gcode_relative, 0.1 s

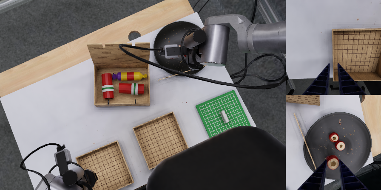R 399 -250 71, 23 9 -97, 92 -35 18, 29. L 162 250 70, 8 -1 -100, -5 -100 1, 20. Camera 171 29 1129, 15 -7 -99, -43 -90 0

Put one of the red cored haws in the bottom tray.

T1 G91 G1 X-20.1 Y15.9 Z0.1 A-0.3 B0.1 C0.1 S14.7
T2 G91 G1 X0.0 Y0.0 Z0.0 A0.0 B0.0 C0.0 S19.1
